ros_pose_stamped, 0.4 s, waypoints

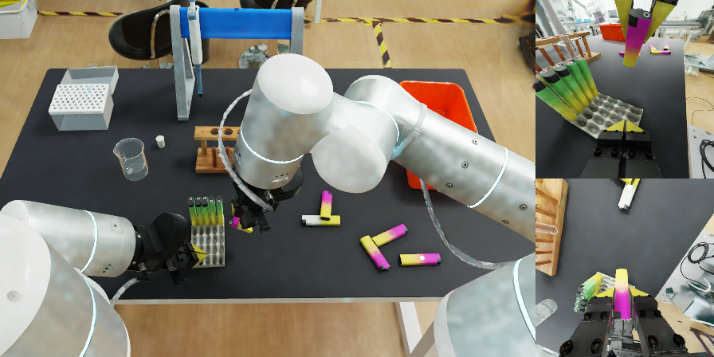R 577 54 110, 11 22 -97, -91 -36 -19, 21. L 550 138 20, 31 -64 -71, -90 -43 -1, 0. Camera 66 24 859, 63 -2 -78, -2 -100 1
right_pose: {position: {x: 0.5770, y: 0.0536, z: 0.1100}, orientation: {x: -0.825, y: 0.551, z: 0.015, w: 0.125}}
right_gripper: {position: 0.0205}
left_pose: {position: {x: 0.5498, y: 0.1382, z: 0.0204}, orientation: {x: 0.778, y: -0.497, z: 0.327, w: 0.201}}
left_gripper: {position: 0.0000}

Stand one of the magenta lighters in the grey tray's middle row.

right_pose: {position: {x: 0.5924, y: 0.1299, z: 0.0756}, orientation: {x: -0.699, y: 0.642, z: 0.219, w: 0.227}}
right_gripper: {position: 0.0087}
left_pose: {position: {x: 0.5497, y: 0.1383, z: 0.0205}, orientation: {x: 0.779, y: -0.496, z: 0.326, w: 0.202}}
